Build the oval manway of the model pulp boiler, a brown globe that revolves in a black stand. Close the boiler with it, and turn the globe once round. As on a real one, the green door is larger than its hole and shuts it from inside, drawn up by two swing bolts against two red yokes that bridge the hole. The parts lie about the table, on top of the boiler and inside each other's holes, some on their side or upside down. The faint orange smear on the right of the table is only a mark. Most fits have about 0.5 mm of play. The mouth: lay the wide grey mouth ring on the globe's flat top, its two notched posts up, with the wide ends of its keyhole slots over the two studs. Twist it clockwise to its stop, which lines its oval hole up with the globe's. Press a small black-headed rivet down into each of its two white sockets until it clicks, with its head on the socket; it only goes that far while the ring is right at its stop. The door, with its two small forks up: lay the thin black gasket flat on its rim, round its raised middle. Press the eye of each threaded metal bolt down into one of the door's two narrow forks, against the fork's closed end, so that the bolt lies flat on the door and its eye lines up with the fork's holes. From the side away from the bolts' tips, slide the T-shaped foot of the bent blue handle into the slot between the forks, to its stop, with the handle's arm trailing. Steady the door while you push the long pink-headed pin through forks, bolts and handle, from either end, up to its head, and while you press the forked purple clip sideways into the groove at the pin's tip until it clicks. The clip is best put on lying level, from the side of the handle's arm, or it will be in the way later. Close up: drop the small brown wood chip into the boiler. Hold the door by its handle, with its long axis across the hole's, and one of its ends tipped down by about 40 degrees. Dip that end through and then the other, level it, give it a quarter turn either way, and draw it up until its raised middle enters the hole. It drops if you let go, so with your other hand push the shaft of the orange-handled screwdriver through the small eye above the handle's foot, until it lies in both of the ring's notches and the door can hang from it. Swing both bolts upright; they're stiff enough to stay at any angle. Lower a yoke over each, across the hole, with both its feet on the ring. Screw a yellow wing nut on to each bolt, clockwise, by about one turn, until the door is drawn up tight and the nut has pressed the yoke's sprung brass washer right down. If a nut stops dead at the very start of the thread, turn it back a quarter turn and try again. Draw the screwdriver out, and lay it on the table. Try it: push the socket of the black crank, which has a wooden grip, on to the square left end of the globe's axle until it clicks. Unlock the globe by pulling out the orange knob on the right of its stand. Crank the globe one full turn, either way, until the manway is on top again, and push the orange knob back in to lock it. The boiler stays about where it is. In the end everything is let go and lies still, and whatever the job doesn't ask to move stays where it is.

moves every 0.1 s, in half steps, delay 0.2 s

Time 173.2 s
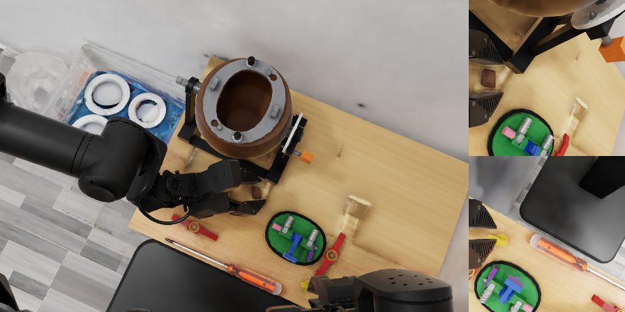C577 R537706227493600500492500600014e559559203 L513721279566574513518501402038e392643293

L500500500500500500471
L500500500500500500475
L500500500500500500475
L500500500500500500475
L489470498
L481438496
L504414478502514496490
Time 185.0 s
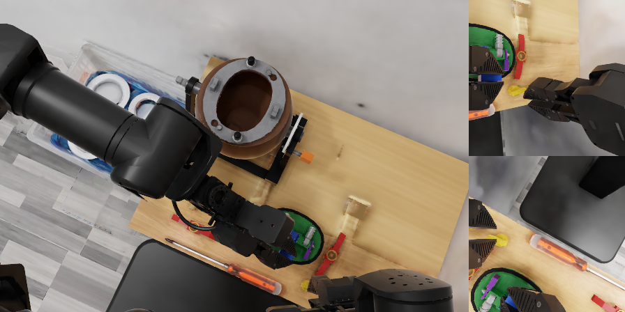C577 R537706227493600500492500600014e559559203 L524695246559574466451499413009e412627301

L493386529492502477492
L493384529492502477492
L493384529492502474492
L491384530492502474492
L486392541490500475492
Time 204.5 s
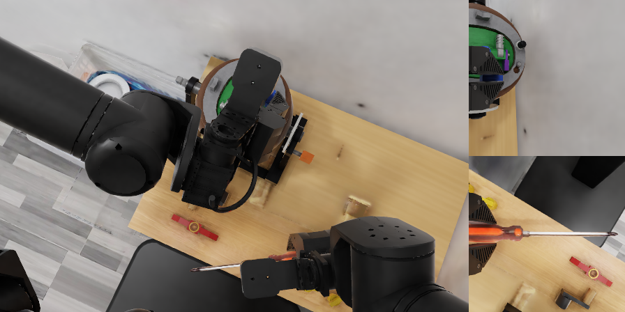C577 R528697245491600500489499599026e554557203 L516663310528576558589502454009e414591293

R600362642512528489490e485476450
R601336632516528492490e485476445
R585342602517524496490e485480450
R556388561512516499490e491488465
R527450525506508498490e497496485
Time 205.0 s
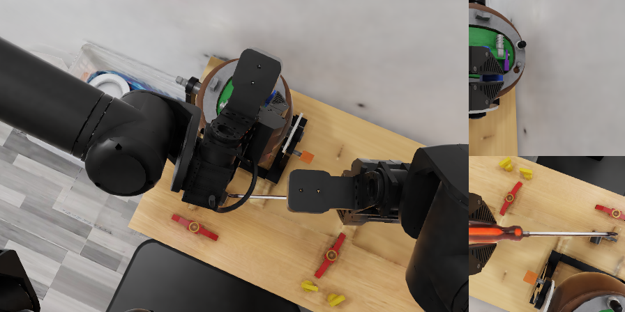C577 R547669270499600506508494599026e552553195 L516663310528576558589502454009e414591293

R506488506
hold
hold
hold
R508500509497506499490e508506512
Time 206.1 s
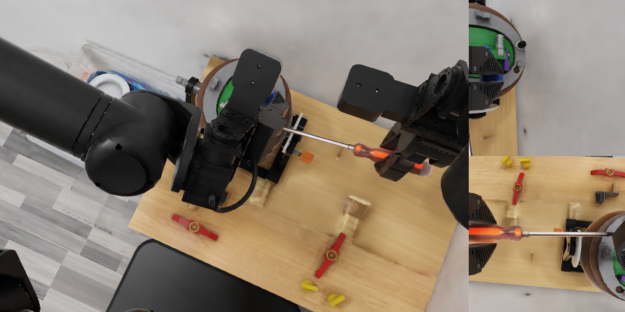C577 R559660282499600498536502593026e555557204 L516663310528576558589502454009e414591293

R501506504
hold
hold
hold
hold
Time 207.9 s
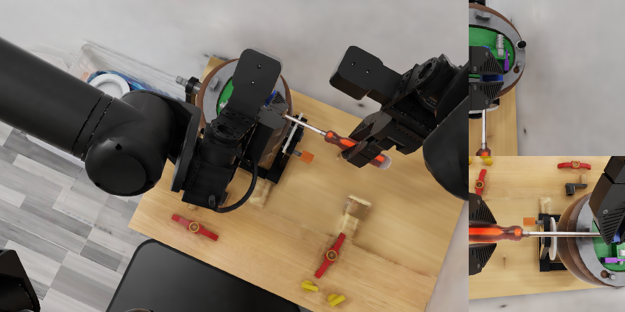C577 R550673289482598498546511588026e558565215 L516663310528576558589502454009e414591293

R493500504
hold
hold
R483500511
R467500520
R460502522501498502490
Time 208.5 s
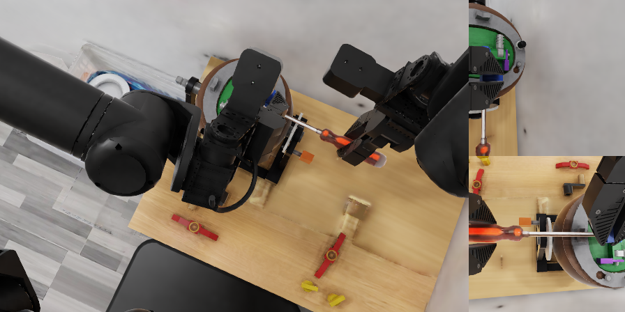C577 R549673290481598498546511588026e561567216 L516663310528576558589502454009e414591293

R460504522e510520518
R463504520501500502490e516524516
R463502517
R473500513501500504490
R484500508
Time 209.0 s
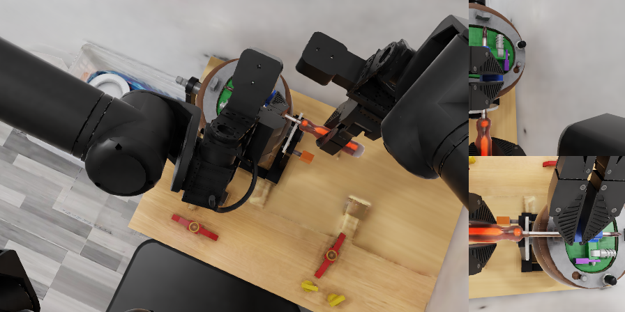C577 R540674295481598498546511588026e560570220 L516663310528576558589502454009e414591293

R486500507e510514508
R484498508499498498490e509516510
R482500510
R484500508
R486498507499500498490
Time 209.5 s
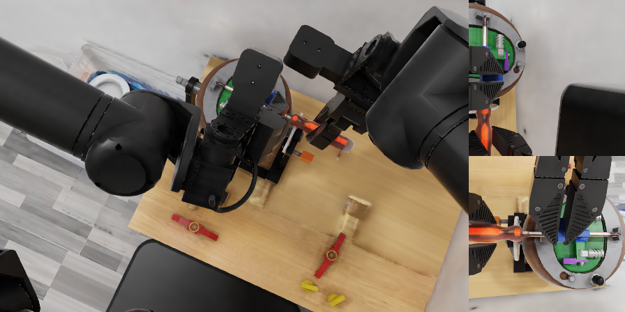C577 R536674297480598498546511588026e560572223 L516663310528576558589502454009e414591293

R486498507
R489500505e510516508
Re518516505
R496500501
hold
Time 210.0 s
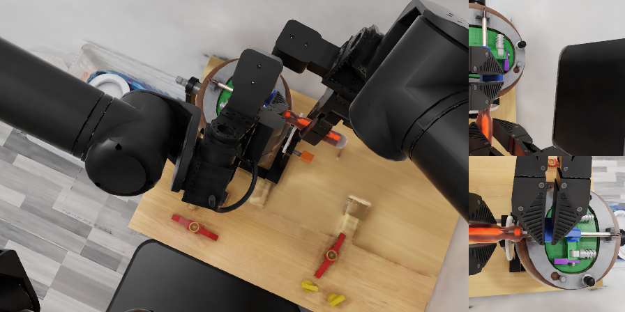C577 R533674299481598498546511588026e560574225 L516663310528576558589502454009e414591293

hold
hold
L500500500500502500514
L500500500500502500510
L497500499500500500508
L498504497
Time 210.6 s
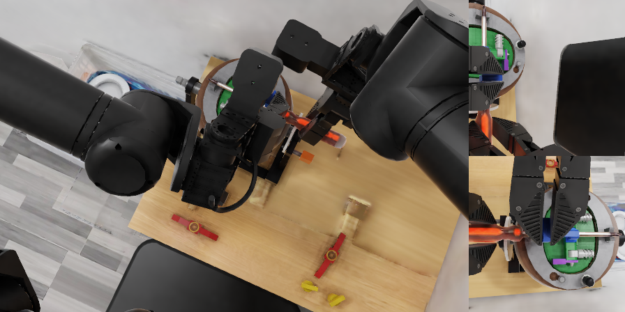C577 R533674299481598498546511588026e561575225 L516662310529576558589502454012e414591293

L489484481
L481462465e484470480
L488470472e489474483
L496490491
L497506495
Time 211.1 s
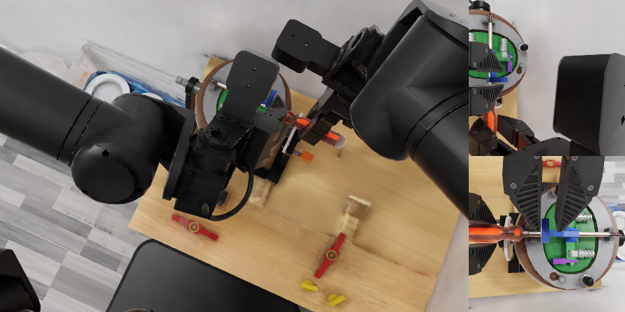C577 R533674299481598498546511588026e561575225 L514657307529576559589502454017e412588291

L497508495
L498508497
L496508498
L495508496
L497506495
L498506497
L498506497
L498506497
L497506495
L497506495
R500500500499500498519 L498506497
R500500500499500498519 L498506497
R500500500502500499517 L498506497
R500502500502500499508 L498506497
L498506497
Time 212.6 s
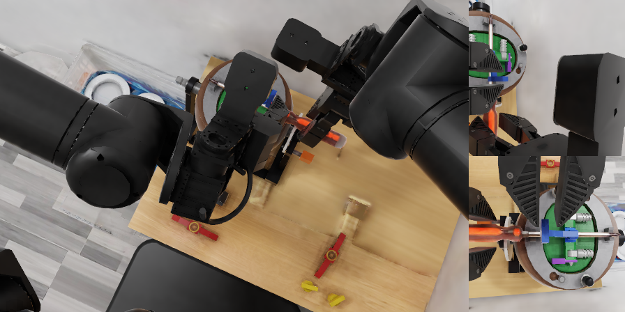C577 R533674299481598497546511588036e560575225 L514657306529576559589502454017e412587291

L498506497
L499504498
hold
hold
hold
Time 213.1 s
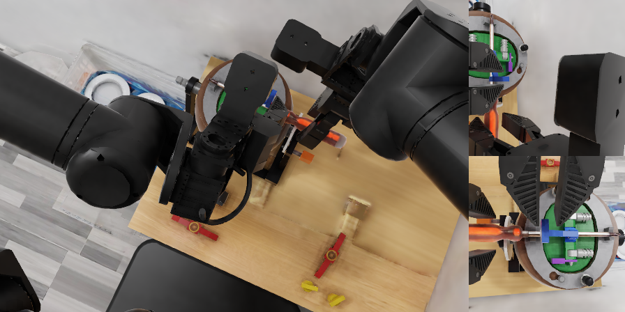C577 R533674299481598498546511588043e560574225 L514657306529576558589502454017e412587291

hold
hold
R509486496e497490492
R528460491e493472476
R535450491e493468471
R524470496e496482483
R509492499
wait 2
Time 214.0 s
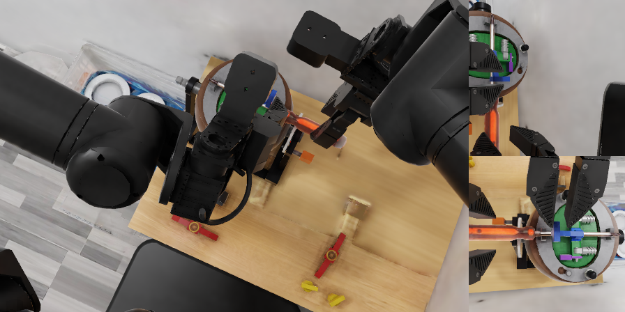C577 R537667297482598498546510588043e559570221 L514657306529576558589502454017e412587291

hold
R513500498499510503500e505500497
R547502495499534506500e514500488
R586504488497560507500e524498479
R601504475493572507500e531500474
R592504465490566507500e529500475
R560502471493544504500e519500482
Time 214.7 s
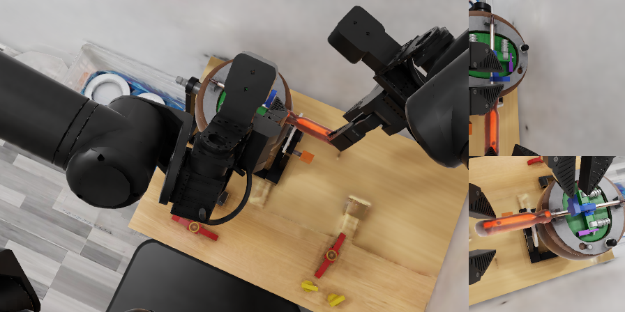C577 R547668295477597502569515571043e562569218 L514657306529576558589502454017e412587291

R528500488498518501500e509500492
R507498500
hold
hold
hold
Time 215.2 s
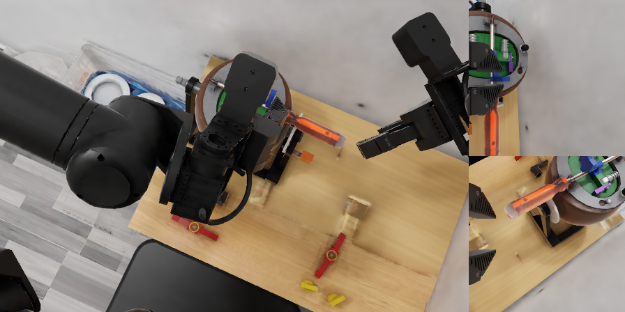C577 R557668290475597504584520550043e566569215 L514657306529576558589502454017e411587291

L496500505499516503500
L493500512496530505500
L488494522496532505500
L491492523496534505500
L491492523496534505500
L491492523499532506500
L490494521499532506500
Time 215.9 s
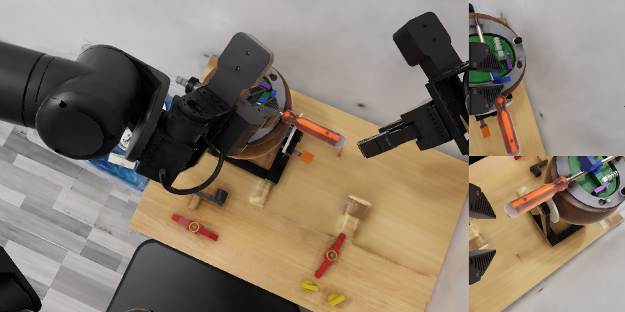C577 R557668290475597504584519550043e566569215 L513658308540580545571504430017e401589289

L490494521496534505500
L491492523496534505500
L494490523496532505500
L492494520496532505500
L493494519497534507500
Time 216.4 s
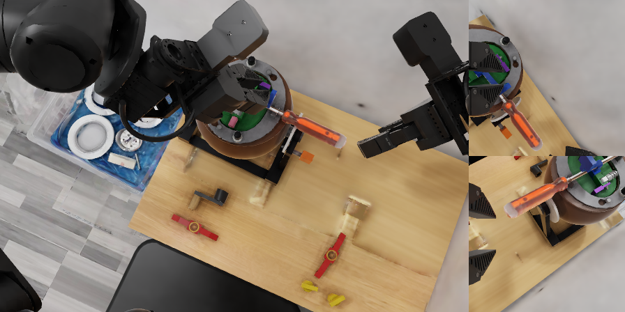C577 R557668290475597504584519550043e566569215 L511658311547583530546505412017e397590288

L494496516497534507500
L496494515496534505500
L494496516496534505500
L496496515496534505500
L495498513494536506500
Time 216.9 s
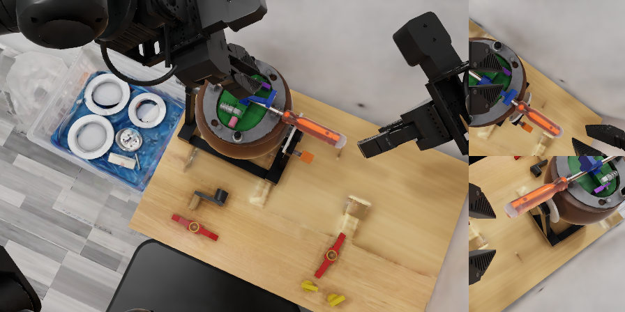C577 R557668290475597504584519550043e566569215 L508657316548587509512504401017e401592290

L495498513494536506500
L493500514497534507500
L493500514497534507500
L493502514496534505500
L492502517496534505500
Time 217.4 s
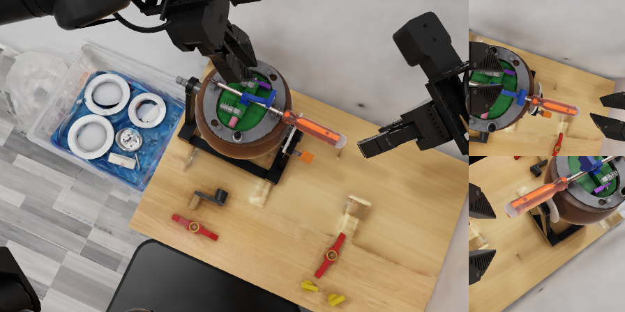C577 R557668290475597504584519550043e566569215 L506656319543590490479499402017e405592292

L493516514498522504500
L497524509499510503500
L498524504499506503500
L501518502498506501500
L499514503
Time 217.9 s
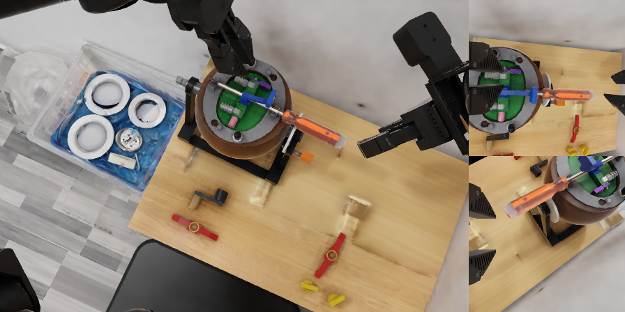C577 R557668290475597504584519550043e566569215 L504659321536591480459496409017e409593294

L499514503500504500500
L499512503
L498514501501504502500
L499510503
L500504500
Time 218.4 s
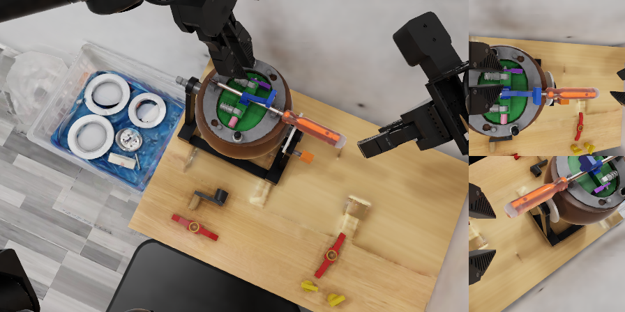C577 R557668290475597504584519550043e566569215 L504663322535591478456495411017e411595295

hold
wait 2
L500516500
L501530502
L500526500
L500522500
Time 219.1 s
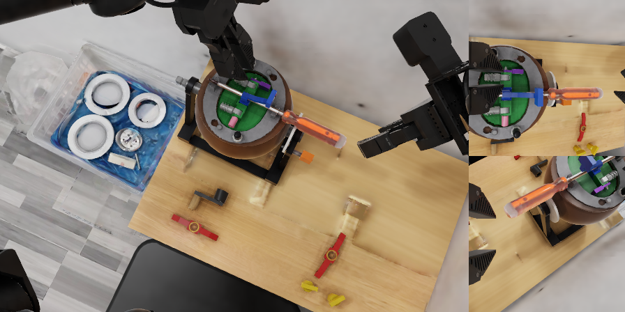C577 R557668290475597504584519550043e566569215 L504665322534591478455496411017e411596295

L500520500
L497524499
L500516500
L500512500
L500512500
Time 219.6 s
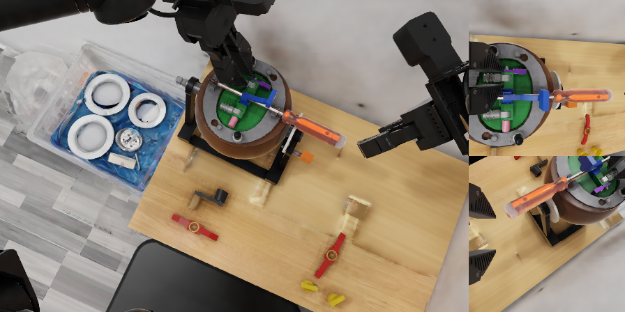C577 R557668290475597504584519550043e566569215 L504671322534591478455495411017e411598296

L500514500
L500514500
L500514500
L498510501
L498506501
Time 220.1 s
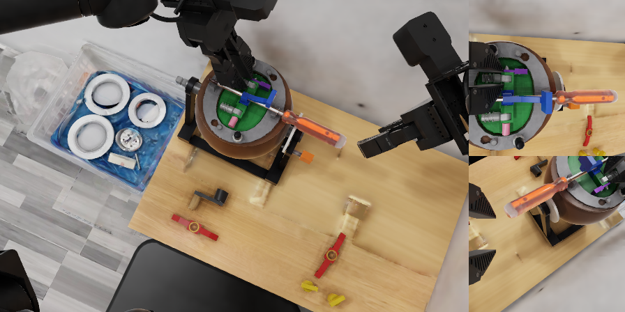C577 R557668290475597504584519550043e566569215 L505674322534591478455495411017e411599296

hold
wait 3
L500502500500502500495
L499502498498502501495
L499502498498500501494
L499502498500500500495
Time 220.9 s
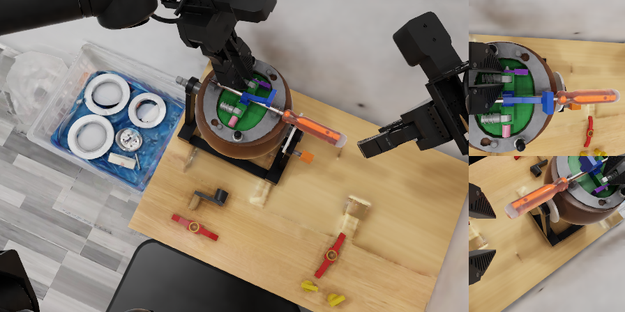C577 R557668290475597504584519550043e566569215 L505675322534591478454496411016e411600297

L500500500500500500495
L500500500500500500495
L500500500500500500507
hold
hold
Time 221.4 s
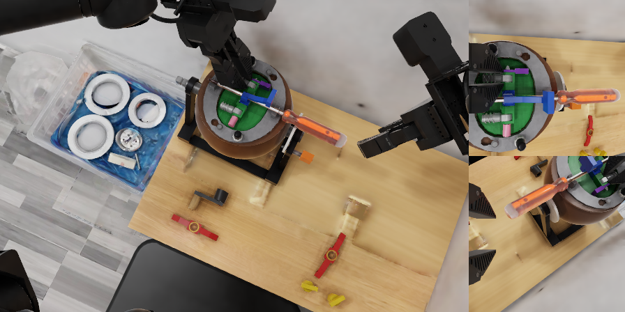C577 R557668290475597504584519550043e566569215 L504675322534591477454495411014e412599297

hold
L500496500506500513500
L500492500511500524500
L502492499516500530500
L502492499515500529500
L502492499515500529500
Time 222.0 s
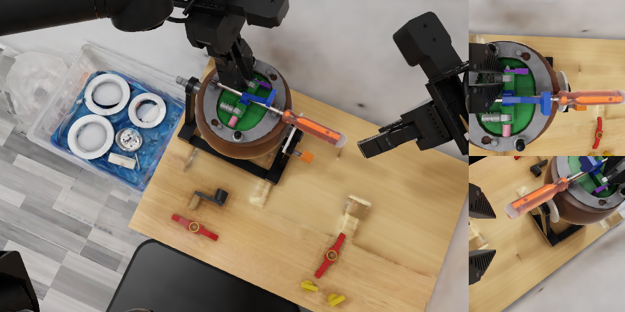C577 R557668290475597504584519550043e566569215 L504674322524595482455495411014e418595295

L502492499515500529500
L502492499517500529500
L502492499516500528500
L504492499515500529500
L504492499515500529500
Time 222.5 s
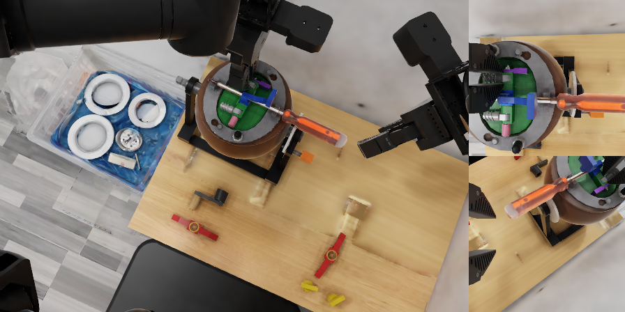C577 R557668290475597504584519550043e566569215 L505673322500600495456495410014e433587291

L506490498508500516500e538506492
L508486497e506512506
L508490494
L507492496
L506494498
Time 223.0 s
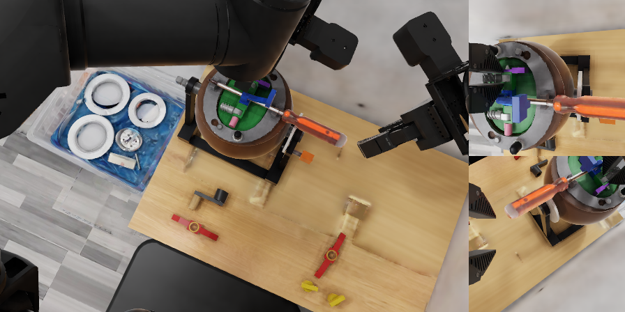C577 R557668290475597504584519550043e566569215 L505672322482598504457495410014e446587287

L506494498
L506494498
L505494497
L505494497
L505494497
L505494497
L506494498
L506496498
L503496498
L503498498
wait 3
L502498499500500500514
hold
hold
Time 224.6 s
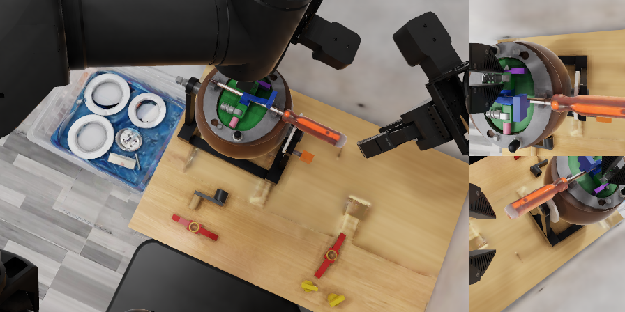C577 R557668290475597504584519550043e566569215 L506671321483598503457495410014e446587287

L498502501500500500495
L497504502494500487492e458518523
L497504502489500473493e424526537
L494506502485498467500
L498506497485502467500
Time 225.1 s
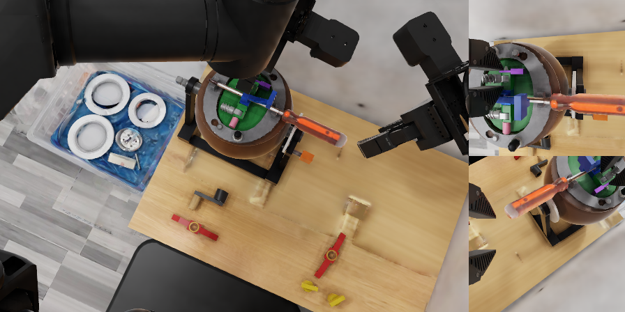C577 R557668290475597504584519550043e566569215 L506671321490599501456497410020e441588289

L496508498485502467500
L496508498483500468500
L494506499483500468500
L496506501485500467500
L496508501485500467500
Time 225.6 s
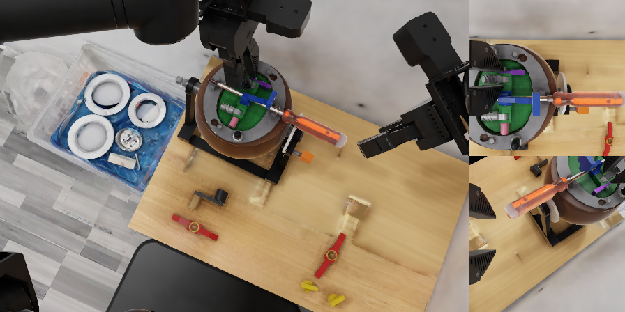C577 R557668290475597504584519550043e566569215 L506671322520597488455498411019e419597296

L494508499483500468500
L494508499483500468500
L496510501486500468500
L496510501490500482500
L494508499
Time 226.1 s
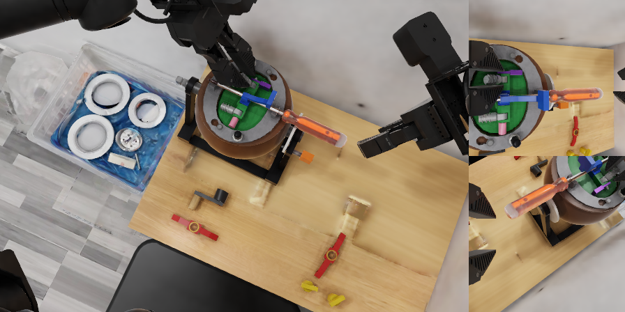C577 R557668290475597504584519550043e566569215 L506672322548584475454500411019e403608297

hold
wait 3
L500502500500500500495
L500502500500500500495
L500502500500500500494
L498502501500500500494
